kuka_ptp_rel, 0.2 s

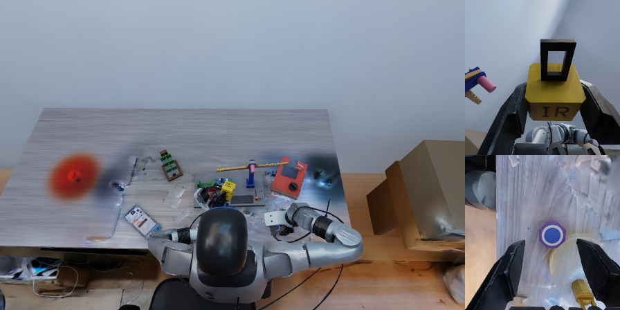R joints -43 -97 64 -41 26 25 46, 156 -182 55, -4 27 -96, 100 10 -2, 53. L joints -30 39 -74 -19 -111 -49 -56, 228 10 237, 39 -45 80, -79 29 54, 46. Camera -99 -28 1049, 50 3 -87, 2 -100 -2

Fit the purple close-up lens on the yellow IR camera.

R: PTP_REL {A1 0.80, A2 2.43, A3 1.05, A4 0.06, A5 -1.40, A6 1.64, A7 -1.62}
R: GRIP(53.7)
L: GRIP(1.5)
